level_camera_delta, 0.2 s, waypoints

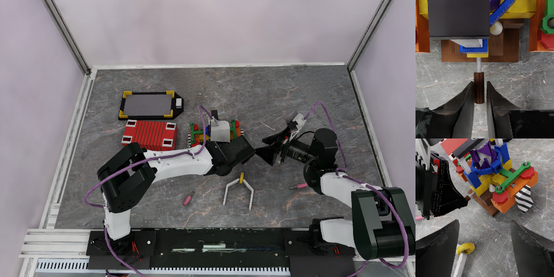R 148 815 450, -84 12 53, 54 34 77, 59. L 10 893 445, -6 72 70, 100 0 8, 12. Camera 956, -3 86 50, 100 3 0

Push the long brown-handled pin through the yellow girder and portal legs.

R500500500500500500501 L500501510499500500488
